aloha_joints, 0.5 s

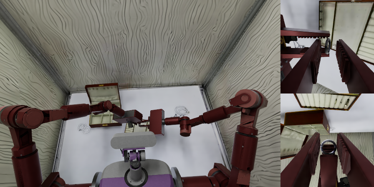R joints 64 78 -53 -120 -63 23 -13, 370 -38 145, 13 86 -50, -99 14 -1, 21. L joints 108 -90 -116 -99 -20 -29 10, 373 -13 163, -7 -50 -87, 12 86 -50, 19. Camera 52 -20 1142, 48 -2 -87, -6 -100 -1
[1.883, -1.570, -2.020, -1.721, -0.349, -0.509, 0.170, 0.20, 1.116, 1.367, -0.929, -2.093, -1.102, 0.403, -0.220, 0.23]

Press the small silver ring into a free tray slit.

[1.884, -1.572, -2.019, -1.721, -0.351, -0.508, 0.172, 0.00, 1.118, 1.368, -0.930, -2.098, -1.098, 0.399, -0.219, 0.19]
